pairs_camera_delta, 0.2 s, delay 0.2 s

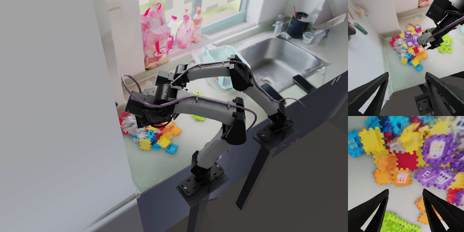R -20 -14 1358, -22 74 64, -69 -58 43, 67. L -87 2 1042, -20 7 98, 95 -23 21, 72. Camera 1093, 1 -65 -76

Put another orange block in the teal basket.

R: position x=-2 y=+19 z=-4 rotation rx=-1.2 ry=-1.5 rz=-2.6 grip=+1 | L: position x=+0 y=+0 z=+0
